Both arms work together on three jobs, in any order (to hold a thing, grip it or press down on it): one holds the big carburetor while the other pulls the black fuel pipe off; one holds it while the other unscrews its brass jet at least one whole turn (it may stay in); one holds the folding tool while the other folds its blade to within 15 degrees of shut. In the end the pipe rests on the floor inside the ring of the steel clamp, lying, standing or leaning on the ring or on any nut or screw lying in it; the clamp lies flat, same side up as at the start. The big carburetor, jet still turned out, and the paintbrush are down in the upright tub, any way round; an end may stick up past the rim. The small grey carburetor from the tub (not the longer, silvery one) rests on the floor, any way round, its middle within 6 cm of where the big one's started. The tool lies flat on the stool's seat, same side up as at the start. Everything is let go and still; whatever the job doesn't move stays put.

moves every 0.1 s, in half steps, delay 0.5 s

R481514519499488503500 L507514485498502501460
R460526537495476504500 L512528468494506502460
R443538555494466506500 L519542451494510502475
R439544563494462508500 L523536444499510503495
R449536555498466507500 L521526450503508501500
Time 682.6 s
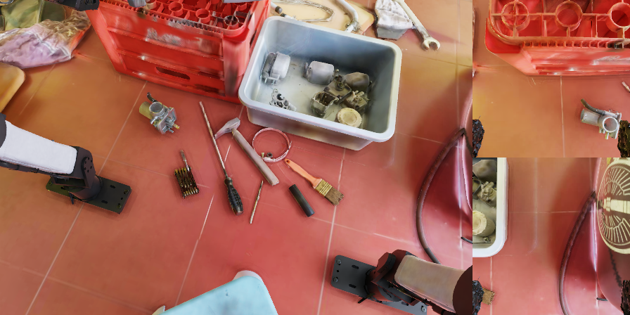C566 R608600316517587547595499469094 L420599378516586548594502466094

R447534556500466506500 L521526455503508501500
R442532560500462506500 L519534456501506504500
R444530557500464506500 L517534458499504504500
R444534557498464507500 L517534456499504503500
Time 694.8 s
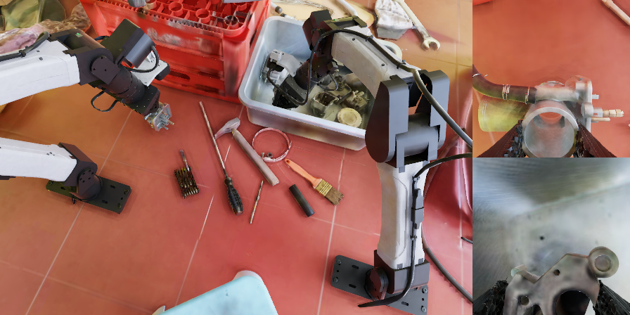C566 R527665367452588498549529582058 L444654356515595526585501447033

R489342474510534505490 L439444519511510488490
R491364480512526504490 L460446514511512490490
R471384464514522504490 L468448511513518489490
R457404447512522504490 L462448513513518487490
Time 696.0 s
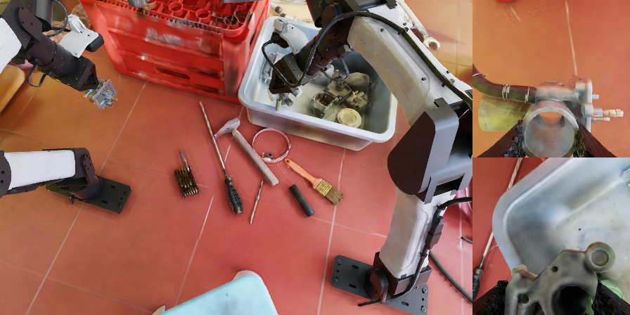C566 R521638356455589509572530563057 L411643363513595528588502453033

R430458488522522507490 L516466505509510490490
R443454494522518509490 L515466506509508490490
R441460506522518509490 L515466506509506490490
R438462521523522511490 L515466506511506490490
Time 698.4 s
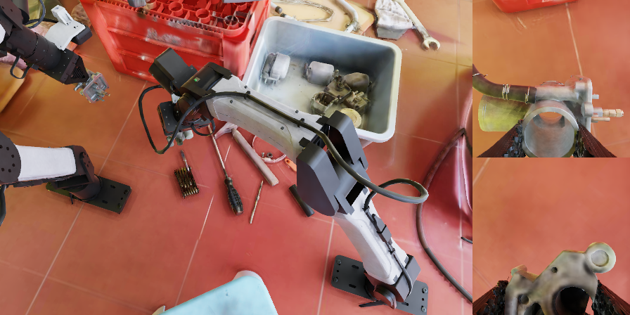C566 R460660344462590522588528539057 L407639365519594529585499448033

R477472533516506509490 L502492499
R474464536518506511490 L502496499
R476460536518506511490
R477466533518504509490
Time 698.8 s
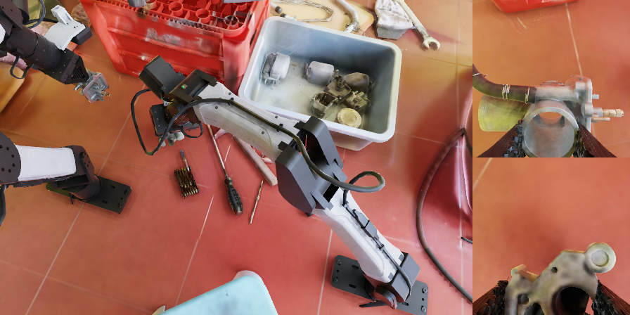C566 R454668348462589524589528536057 L407639365519594529585499448033

R479472532518504509490
R481478530516504509490
R483482529515504507490
R482482527515504507490
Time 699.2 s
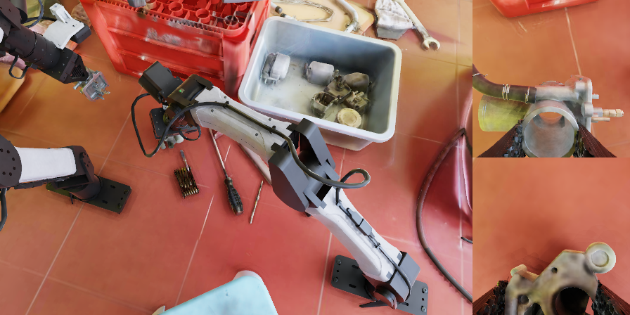C566 R453672348463590524589527535057 L408638365519593531585500448033

R484482527515504507490
R486482526515504506490
R488482525515504506490
R489482523513504506490
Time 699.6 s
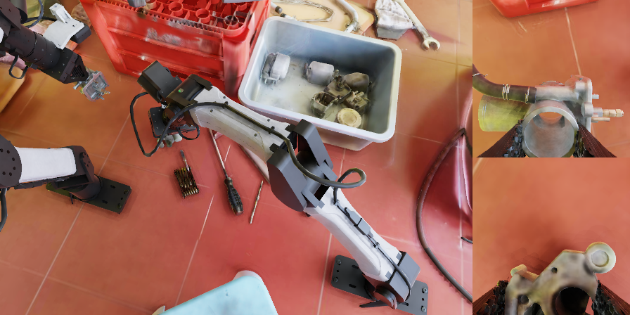C566 R452672349462589525589528536057 L408638365519593531585500448033

R489482523512504504490
R489482523512504504490
R489482523515504506490
R491482522512504504490
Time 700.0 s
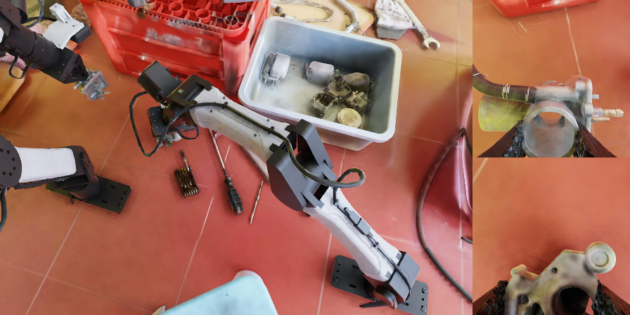C566 R451672350461589525589529536057 L408638365519593531585500448033

R491482522512504504490
R492482520512504504490
R493482522512504504490
R492482520512504504490
R492482520512504504490
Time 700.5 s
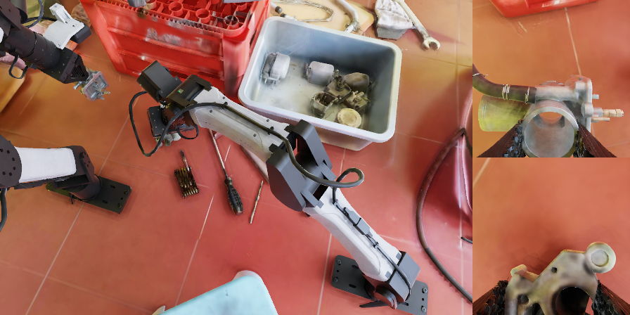C566 R451672350461588526589529536057 L408638365519593531585500448033

R492482520512504504490
R493482522512504504490
R492482520512504504490
R492482520512504504490
R492482520512504504490
R492482520512504504490
R492484520512504504490
R492484520512504504490
R493484517510504503490
R496484514509502501490
R496484514507502502490
R496484514507502502490
R496484514507502502490
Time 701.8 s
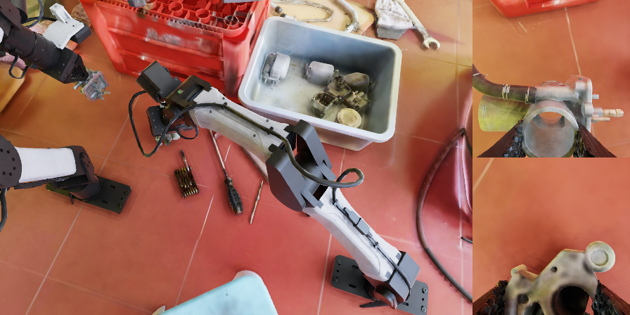C566 R450672351461588527589529536057 L408638365519593531585500448033

R496484514507502502490
R496484514507502502490
R496484512507502502490
R497484510507502502490
R496484508
R496486508
R498486507
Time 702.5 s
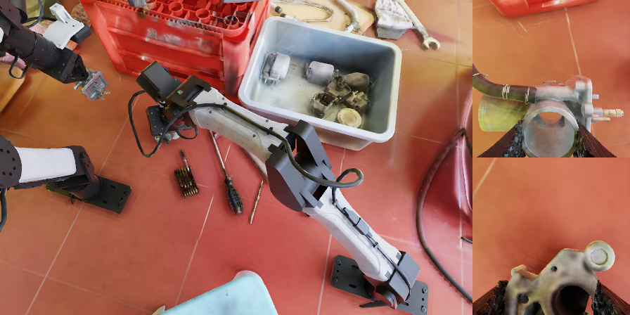C566 R450672351461587528589529536057 L408638365519593531585500448033

R498492507
R496500508
R498508505
R497514503
